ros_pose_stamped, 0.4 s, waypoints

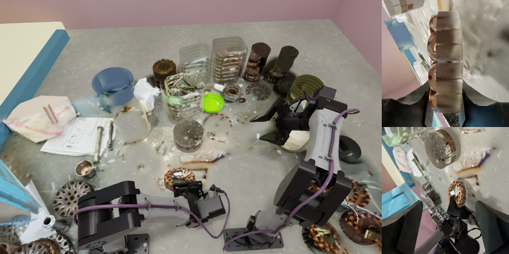R 314 -267 235, 51 53 -67, -46 -49 -74, 75. L 198 31 58, 83 10 -56, -56 1 -83, 28. Camera -85 -5 837, 57 -3 -82, -6 -100 0
right_pose: {position: {x: 0.3144, y: -0.2672, z: 0.2348}, orientation: {x: -0.850, y: 0.337, z: -0.154, w: 0.374}}
right_gripper: {position: 0.0754}
left_pose: {position: {x: 0.1977, y: 0.0306, z: 0.0582}, orientation: {x: -0.637, y: 0.610, z: -0.299, w: 0.365}}
left_gripper: {position: 0.0278}

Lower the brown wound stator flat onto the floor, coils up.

right_pose: {position: {x: 0.3145, y: -0.2672, z: 0.2349}, orientation: {x: -0.850, y: 0.336, z: -0.154, w: 0.374}}
right_gripper: {position: 0.0752}
left_pose: {position: {x: 0.1962, y: 0.0099, z: 0.0537}, orientation: {x: -0.635, y: 0.551, z: -0.385, w: 0.382}}
left_gripper: {position: 0.0000}
